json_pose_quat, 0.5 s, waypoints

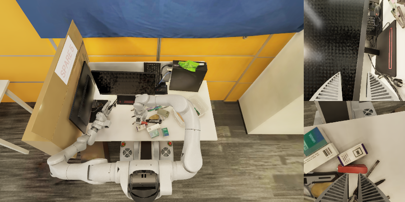R 471 30 95, 6 -1 -100, 18 98 0, 20. L 592 287 148, 92 -39 -7, -14 -13 -98, 53. Camera -130 -25 1473, 49 -2 -87, -3 -100 1
{"right": {"position": [0.471, 0.030, 0.095], "rotation": [0.030, 0.088, 0.996, -0.001], "gripper": 0.020}, "left": {"position": [0.592, 0.287, 0.148], "rotation": [0.323, -0.456, 0.574, -0.599], "gripper": 0.053}}

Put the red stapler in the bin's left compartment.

{"right": {"position": [0.474, 0.027, 0.091], "rotation": [0.033, 0.089, 0.995, -0.005], "gripper": 0.022}}
